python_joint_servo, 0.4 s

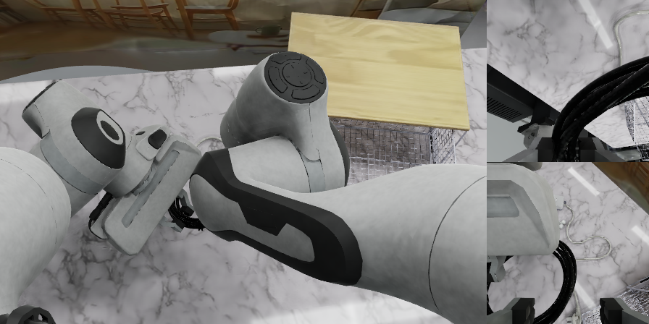R joints 34 -7 -5 -143 15 151 7, 440 29 280, 17 25 -95, 82 -57 0, 50. L joints 1 -1 -1 -142 -38 107 12, 368 116 222, -40 -59 -70, 82 -57 0, 17. Camera 87 40 960, 45 -4 -89, -9 -100 0
right.servo_j([0.591, -0.127, -0.090, -2.501, 0.262, 2.634, 0.116])
right.gripper.move(0.050)
left.servo_j([0.011, -0.013, -0.019, -2.480, -0.662, 1.875, 0.215])
left.gripper.move(0.017)

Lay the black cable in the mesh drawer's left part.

right.servo_j([0.585, -0.108, -0.090, -2.485, 0.259, 2.627, 0.114])
left.servo_j([0.010, -0.016, -0.021, -2.481, -0.661, 1.877, 0.213])
left.gripper.move(0.000)
